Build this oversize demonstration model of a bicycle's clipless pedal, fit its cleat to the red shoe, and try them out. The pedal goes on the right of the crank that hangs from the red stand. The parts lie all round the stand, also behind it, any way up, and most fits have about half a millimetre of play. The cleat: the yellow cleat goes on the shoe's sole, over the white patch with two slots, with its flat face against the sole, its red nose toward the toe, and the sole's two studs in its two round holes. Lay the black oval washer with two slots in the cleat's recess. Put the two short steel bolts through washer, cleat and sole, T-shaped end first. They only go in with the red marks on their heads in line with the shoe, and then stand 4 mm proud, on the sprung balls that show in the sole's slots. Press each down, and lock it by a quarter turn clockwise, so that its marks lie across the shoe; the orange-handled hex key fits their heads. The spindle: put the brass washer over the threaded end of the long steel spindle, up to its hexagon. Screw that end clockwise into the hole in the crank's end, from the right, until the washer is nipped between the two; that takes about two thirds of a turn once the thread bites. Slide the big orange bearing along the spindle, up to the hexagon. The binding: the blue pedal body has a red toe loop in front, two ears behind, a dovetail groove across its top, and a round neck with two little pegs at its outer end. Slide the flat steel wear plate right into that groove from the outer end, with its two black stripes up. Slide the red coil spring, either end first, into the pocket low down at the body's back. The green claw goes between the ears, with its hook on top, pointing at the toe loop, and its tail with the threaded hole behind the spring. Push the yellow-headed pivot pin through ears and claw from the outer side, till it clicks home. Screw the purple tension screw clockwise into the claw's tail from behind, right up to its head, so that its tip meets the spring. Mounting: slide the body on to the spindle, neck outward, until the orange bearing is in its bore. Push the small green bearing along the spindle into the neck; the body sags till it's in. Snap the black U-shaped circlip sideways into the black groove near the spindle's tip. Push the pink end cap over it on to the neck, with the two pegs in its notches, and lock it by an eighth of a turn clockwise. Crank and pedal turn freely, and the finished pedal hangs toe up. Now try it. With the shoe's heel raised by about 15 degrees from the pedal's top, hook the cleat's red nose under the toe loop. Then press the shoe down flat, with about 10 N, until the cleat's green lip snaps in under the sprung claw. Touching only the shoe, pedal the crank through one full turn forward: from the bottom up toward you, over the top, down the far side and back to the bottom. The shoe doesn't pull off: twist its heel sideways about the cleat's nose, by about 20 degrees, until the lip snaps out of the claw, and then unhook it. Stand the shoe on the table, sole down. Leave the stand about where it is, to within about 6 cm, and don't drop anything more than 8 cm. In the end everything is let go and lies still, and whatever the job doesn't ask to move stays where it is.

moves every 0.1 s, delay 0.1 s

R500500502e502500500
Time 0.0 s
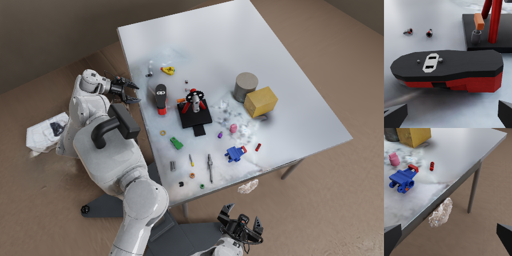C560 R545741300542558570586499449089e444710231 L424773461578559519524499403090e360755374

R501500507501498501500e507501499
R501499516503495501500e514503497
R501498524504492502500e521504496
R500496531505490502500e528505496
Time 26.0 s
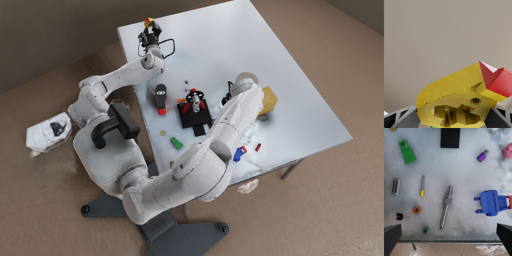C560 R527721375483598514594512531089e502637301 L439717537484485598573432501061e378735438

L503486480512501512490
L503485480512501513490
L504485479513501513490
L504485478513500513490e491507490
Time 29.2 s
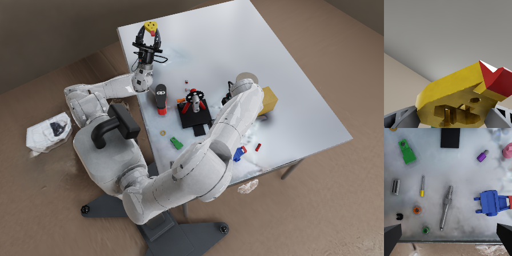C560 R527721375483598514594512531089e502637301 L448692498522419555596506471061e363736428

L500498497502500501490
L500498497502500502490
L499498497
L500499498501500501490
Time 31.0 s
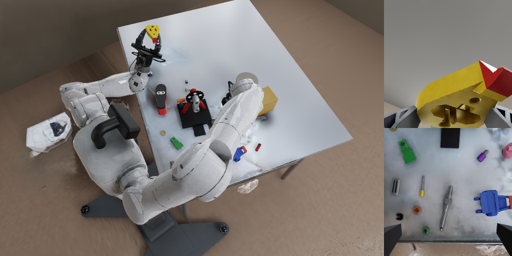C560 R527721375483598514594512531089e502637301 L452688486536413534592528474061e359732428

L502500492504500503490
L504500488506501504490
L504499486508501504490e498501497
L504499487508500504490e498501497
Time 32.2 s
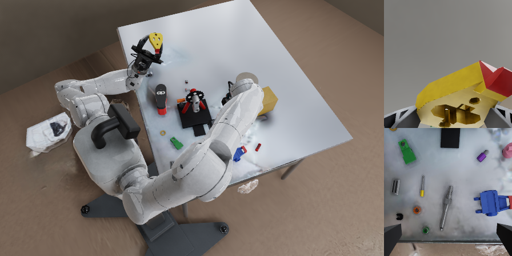C560 R527721375483598514594512531089e502637301 L456688472550414509586548482061e355728428

L504503488508500504490
L503502489507500504490
L504504488508501504490
L504505488509501504490
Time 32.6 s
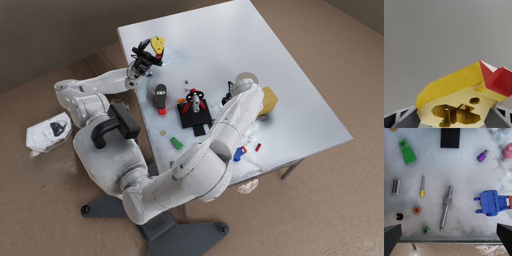C560 R527721375483598514594512531089e502637301 L458689466555417498583555488061e355728427

L504506489508500504490
L504505490508500504490
L504506490508500504490
L504506489508501504490e499502498
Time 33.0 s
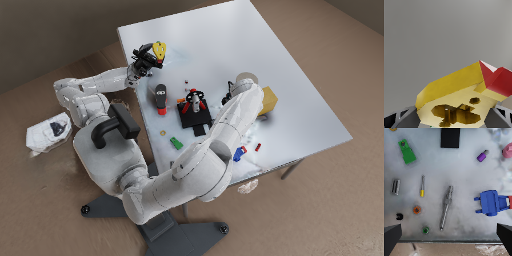C560 R527721375483598514594512531089e502637301 L460691461560421487579561494061e355727428

L504506488508501504490e499503497
L503505490508500503490
L503506490508500504490
L503507490509500504490
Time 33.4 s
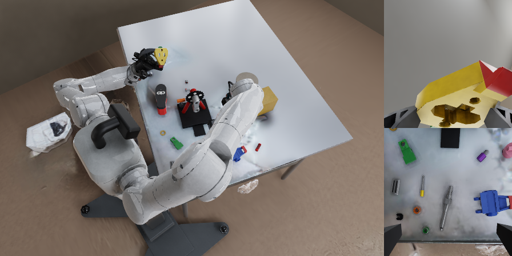C560 R527721375483598514594512531089e502637301 L462694456565427477575566501061e355727428

L503507490509500504490
L503506492507500503490
L503508492508501503490
L503511493509501504490
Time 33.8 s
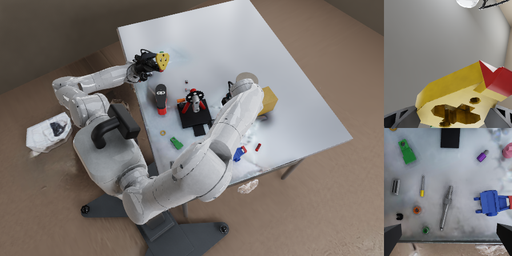C560 R527721375483598514594512531089e502637301 L464697452569435468571570509061e354725429

L503511493509500504490e502503500
L502509494508500503490e502505498
L501509496507500502490
L501510495508501502490
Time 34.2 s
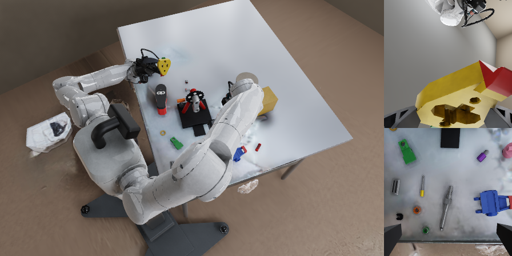C560 R527721375483598514594512531089e502637301 L465702449572443461567572517061e355725429

L502512495509501503490
L502511496509501503490
L502511495508501503490
L503512495509500503490e502502501
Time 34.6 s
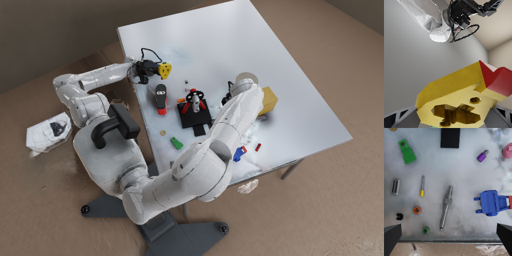C560 R527721375483598514594512531089e502637301 L466707446574452452564572526061e356724431

L502513495509500503490e502502500
L501510496508501502490
L501510497508501502490
L501512497509501503490
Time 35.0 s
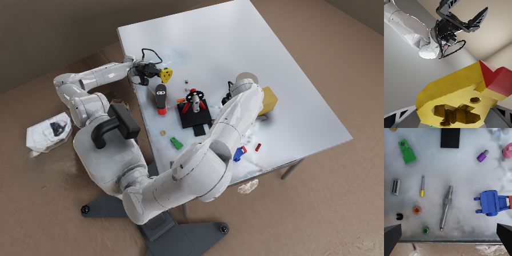C560 R527721375483598514594512531089e502637301 L467713444575462446561571535061e356723432

L501514498509501503490
L501513498508501502490
L500513500508501502490
L500513501508502502490
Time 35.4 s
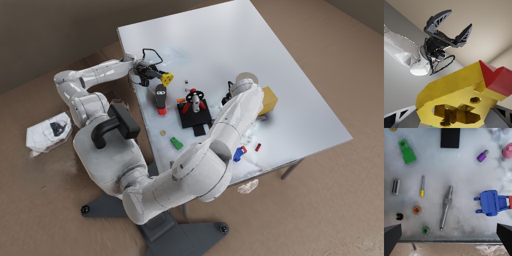C560 R527721375483598514594512531089e502637301 L467719443576473440558569543061e357721434

L500513502508502502490
L500512502508501502490
L499509501506501501490
L499510501506501501490
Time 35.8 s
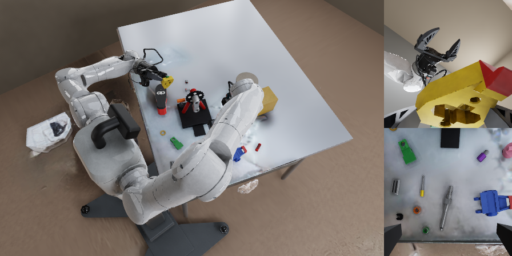C560 R527721375483598514594512531089e502637301 L467725443575483436557566549061e359719436

L499512502507501502490
L499513502508501502490
L499513502508502502490
L500510502506502502490
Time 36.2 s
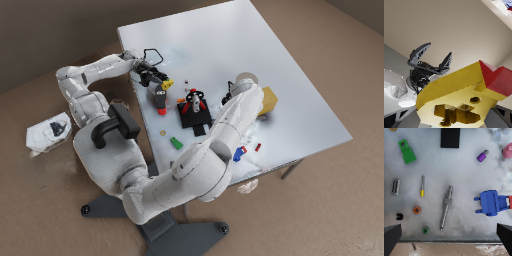C560 R527721375483598514594512531089e502637301 L466731444574492433556562555060e360718437

L500509503506501501490
L499511503507501501490
L499513503507502502490
L499512503508502502490e504493505
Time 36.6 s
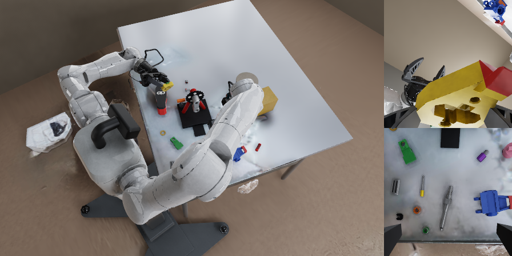C560 R527721375483598514594512531089e502637301 L466736445573501431555559559060e361717438

L500508503506501501490e503492505
L498509504506502501490
L497512505507502501490
L498511506507502501490
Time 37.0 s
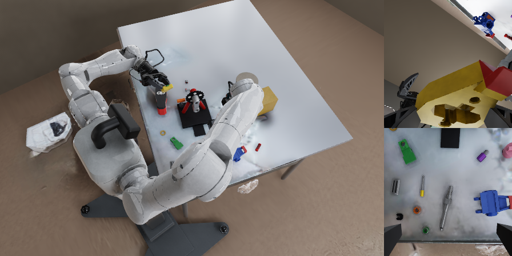C560 R527721375483598514594512531089e502637301 L465741446571510430555554563060e363716440

L498512506507502501490
L499510505506502501490
L498509506506503501490
L498509507507503501490e506496505
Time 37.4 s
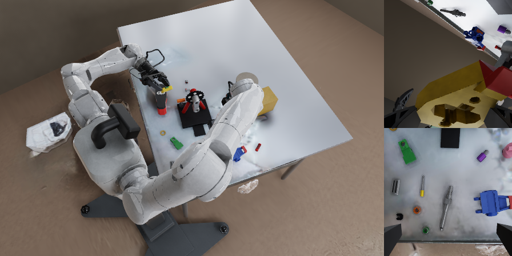C560 R527721375483598514594512531089e502637301 L463747449568519429556549567060e365717441

L499510507507502500490e506495505
L497510508507502501490
L497510508506503501490
L498510507506503501490
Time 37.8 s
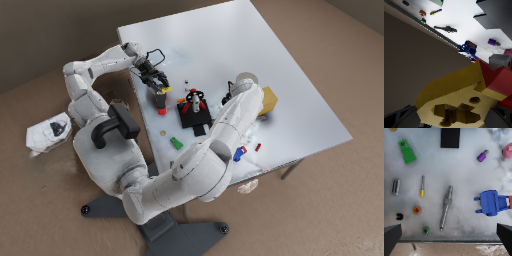C560 R527721375483598514594512531089e502637301 L462752451565527429558543569060e367716442

L498510508507503501490
L497509508507503501490
L497509508507503501490
L498509508508503501490
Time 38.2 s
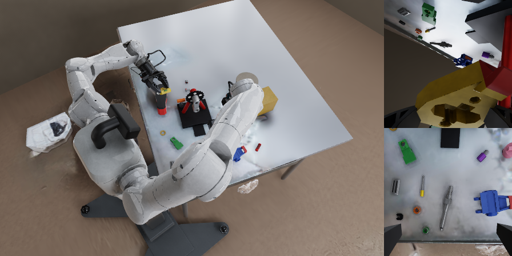C560 R527721375483598514594512531089e502637301 L460757454561536429560538570060e370712445

L497509509507503501490
L497508509507503501490
L497508510507503502490
L498508509507504501490
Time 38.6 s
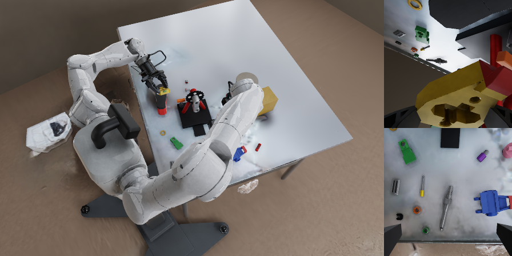C560 R527721375483598514594512531089e502637301 L459761457557544430562533571060e372710446

L498507508506504501490
L498505510506504500490
L498506511507504501490
L498505512507504501490
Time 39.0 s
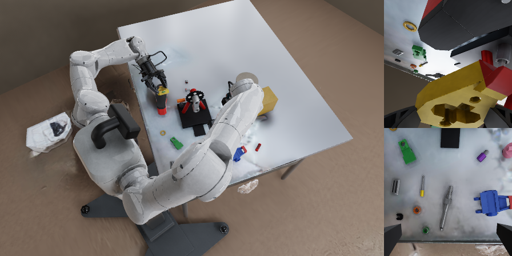C560 R527721375483598514594512531089e502637301 L456766461551552432565528571060e375706449

L498505511507505500490
L499504509505504501490
L499504509505504501490
L497507509505505501490
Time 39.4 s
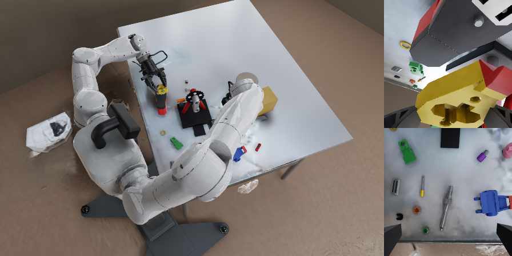C560 R527721375483598514594512531089e502637301 L455769465547559435569522569060e378704450

L497507508507504501490
L499503504504503501490
hold
hold
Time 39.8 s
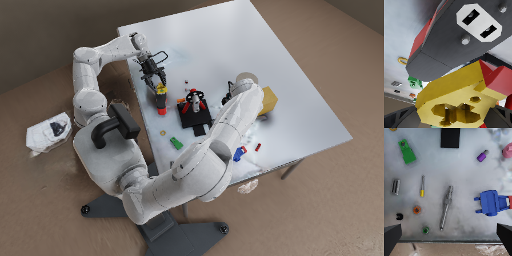C560 R527721375483598514594512531089e502637301 L454771468543565437571518568060e379704450

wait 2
L500501500e500501500
L497502501499499499490e498501499
L494503502499498499490e495502498
L489506503498496500490e492503497
L485507504498495500490e490503496
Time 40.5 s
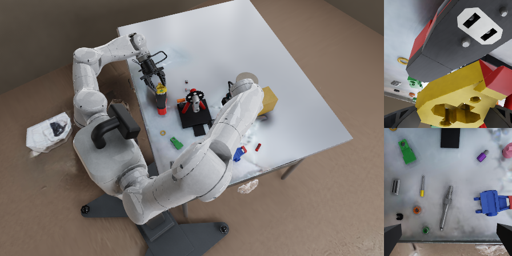C560 R527721375483598514594512531089e502637301 L453772469545564437570518569060e378704450

L481508505498494500490e487503495
L478508506498494500490e485502494
L474509508499493500490e484501494
L471508509499492501490e483499493
